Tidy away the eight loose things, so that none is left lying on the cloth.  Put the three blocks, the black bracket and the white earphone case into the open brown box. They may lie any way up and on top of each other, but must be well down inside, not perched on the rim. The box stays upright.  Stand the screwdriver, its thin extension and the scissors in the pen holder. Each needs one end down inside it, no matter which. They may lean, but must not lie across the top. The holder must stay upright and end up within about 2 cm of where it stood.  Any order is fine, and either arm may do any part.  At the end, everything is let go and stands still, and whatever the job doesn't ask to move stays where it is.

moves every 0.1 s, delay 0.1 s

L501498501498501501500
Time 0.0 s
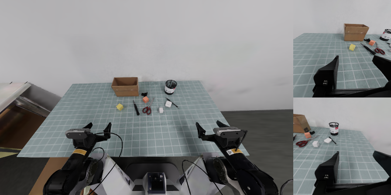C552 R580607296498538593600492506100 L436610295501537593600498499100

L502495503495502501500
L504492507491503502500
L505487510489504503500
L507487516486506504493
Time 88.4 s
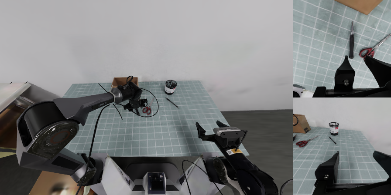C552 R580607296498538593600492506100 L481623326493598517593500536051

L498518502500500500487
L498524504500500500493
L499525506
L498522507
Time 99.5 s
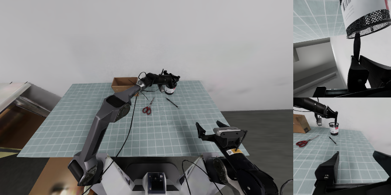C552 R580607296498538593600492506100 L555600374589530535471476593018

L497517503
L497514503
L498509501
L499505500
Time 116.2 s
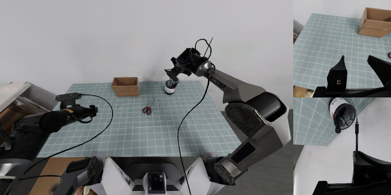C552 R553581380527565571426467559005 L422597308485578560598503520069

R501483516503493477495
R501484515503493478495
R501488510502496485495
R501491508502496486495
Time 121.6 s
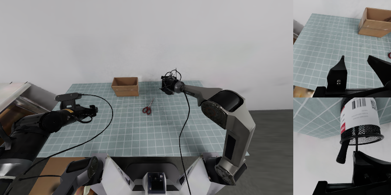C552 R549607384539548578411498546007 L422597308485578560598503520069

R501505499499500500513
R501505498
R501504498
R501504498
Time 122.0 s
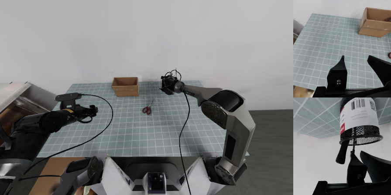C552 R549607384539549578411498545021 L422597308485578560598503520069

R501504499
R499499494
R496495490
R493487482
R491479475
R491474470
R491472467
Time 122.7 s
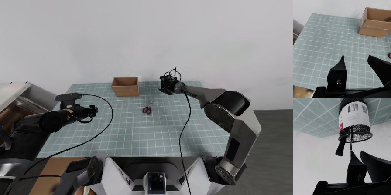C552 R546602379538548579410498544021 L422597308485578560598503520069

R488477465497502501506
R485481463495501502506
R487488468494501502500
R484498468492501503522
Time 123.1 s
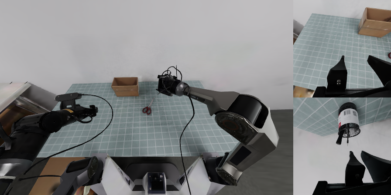C552 R539594369536550579410497543026 L422597308485578560598503520069

R480506467489501504521
R477510466488501505511
R474513467488500506520
R473516468488500507519
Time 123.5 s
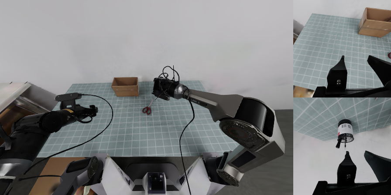C552 R532595359534559573410498543051 L422597308485578560598503520069

R474518469487500507510
R474520470487500507518
R474524470487500506517
R473527471486500506509
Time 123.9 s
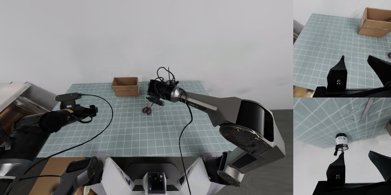C552 R521601349527571565409496542080 L422597308485578560598503520069

R473529471486500505512
R473529471486499505512
R473528471486499505507
R473528471486500505500
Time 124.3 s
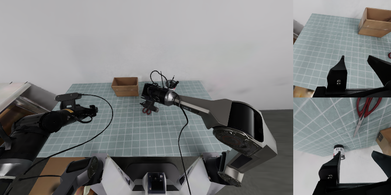C552 R512609340521581555409496541092 L422597308485578560598503520069

R472527471486500505500
R475525473487500505500
R478522476488500504500
R482519480490500503500
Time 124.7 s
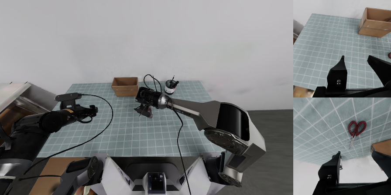C552 R504615333516587546409495541092 L422597308485578560598503520069

R485516483491500502500
R488514485492500502500
R492510488494500501500
R494508490495500500500
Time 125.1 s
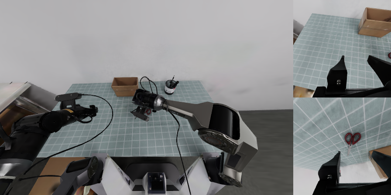C552 R499620329513591540409495541092 L422597308485578560598503520069

R494507491495500500500
R494508491495501500500
R494508490495501501500
R494508490495501501500
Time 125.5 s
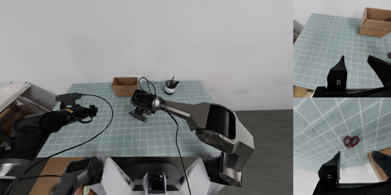C552 R497621327512592537409496541092 L422597308485578560598503520069

R494508490495501501500
R496506492496500500500
R498505494496500500500
R500504495497500499500
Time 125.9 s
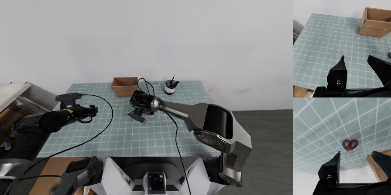C552 R496622325511593535409496541092 L422597308485578560598503520069

R500504496497501499500
R501504496
R501504496
R501503496
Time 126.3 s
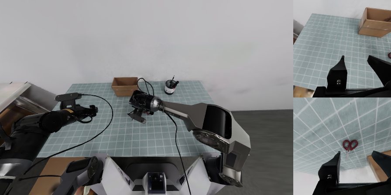C552 R495622325511593535409496541092 L422597308485578560598503520069

R501503496
R501504496
R501504496
R501504496
R501504496
R501504496
R501503497
R501502498
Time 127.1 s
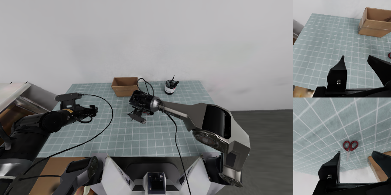C552 R495623324512594533409497541092 L422597308485578560598503520069

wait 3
R502509503
R504518506499501499500
R504524508
R506525509
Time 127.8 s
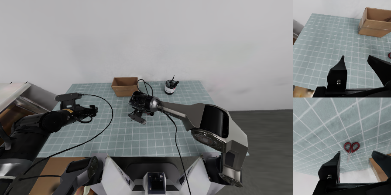C552 R496626324513594532409499541092 L422597308485578560598503520069

R505522509500502499500
R504515507
R503512507
R503510508
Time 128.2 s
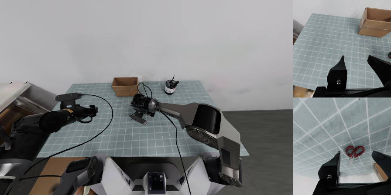C552 R497632326515594530409501542092 L422597308485578560598503520069

R503510508
R504510507
R504511507
R504511507
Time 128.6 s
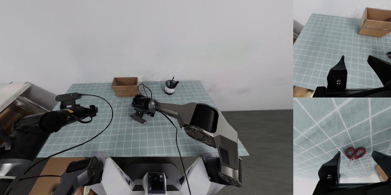C552 R497635327515594530409501543092 L422597308485578560598503520069

R504509507
R504505506501500500495
R503503505501500500495
R503502504
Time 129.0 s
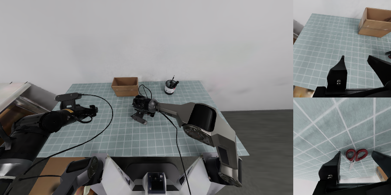C552 R498637327515594530410501543090 L422597308485578560598503520069

R503502504
R503502504
R503502504
R503502503501500500490
R502502503501500500490
R503502503501500500494
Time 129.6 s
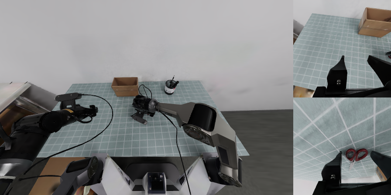C552 R498637328515594530410500543082 L422597308485578560598503520069

R503502503
R503502503
R503502503
R503502503501500500460
R503502503501500500460
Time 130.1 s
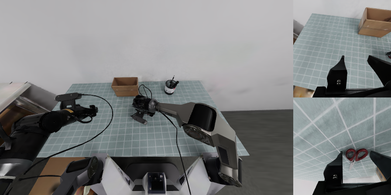C552 R498637328515594530410500543072 L422597308485578560598503520069

R502502503501500500460
R502502502501500500460
R502502502501500500460
R502502502501500500460
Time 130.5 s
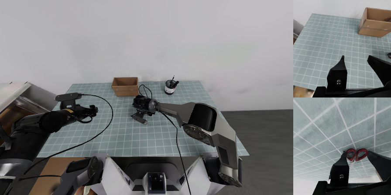C552 R498637328514594530409500542064 L422597308485578560598503520069

R502502502
R502502503
R502502502
R502502502
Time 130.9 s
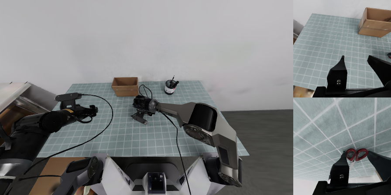C552 R498637328514594531409500542064 L422597308485578560598503520069

R502502502
R502502502
R502502502
R502502502
R502502501
R501493500
R501485499
R500470497
R498456495
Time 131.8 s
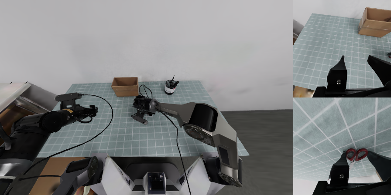C552 R499637328515594531409501542064 L422597308485578560598503520069

R498446499500504507490
R498445503499508514490
R499452508497512518490
R501458513496514519490
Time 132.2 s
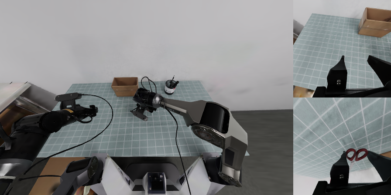C552 R499624329510595530412494548064 L422597308485578560598503520069

R501463514495515519490
R500465514495516519490
R499465514495516520490
R499465514495517520490
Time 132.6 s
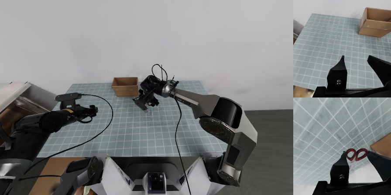C552 R501616336497597525424482563064 L422597308485578560598503520069

R499464514495516521490
R499463514496516521490
R499462514496516521490
R498462514496516521490
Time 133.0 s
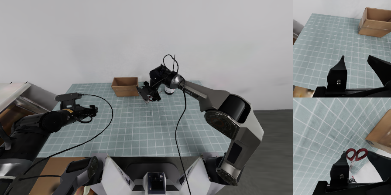C552 R503609342484596521443474578064 L422597308485578560598503520069

R498460515496516521490
R498459515496515522490
R498458514497515522490
R499457514497514522490
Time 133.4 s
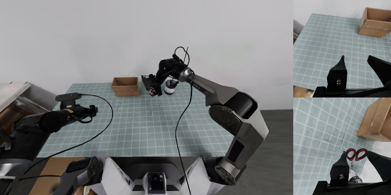C552 R505602348469593520465470589064 L422597308485578560598503520069

R499455515497514523490
R499454516497514523490
R500453516498515523490
R502452516498514523490
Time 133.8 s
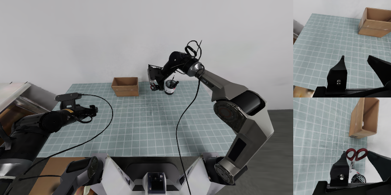C552 R508594354455587521488471595064 L422597308485578560598503520069

R504451518499514523490
R507450519499514523490
R511450520499514523490
R514450521499514523490
